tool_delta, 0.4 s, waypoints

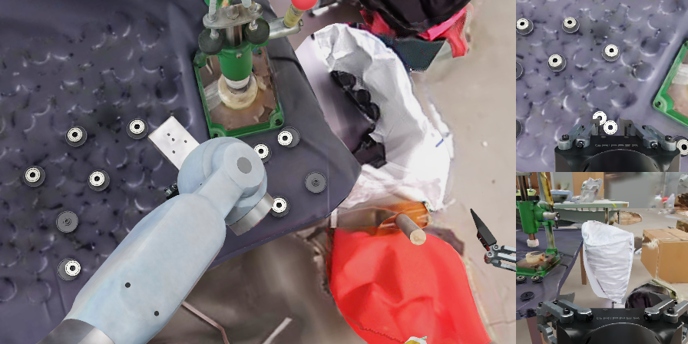R 335 1105 238, -43 29 85, 89 0 45, 103. L -102 1175 269, -21 95 22, 72 0 69, 28. Camera 1215, 0 97 23, 100 0 0

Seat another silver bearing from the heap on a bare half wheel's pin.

L486503505505500484500
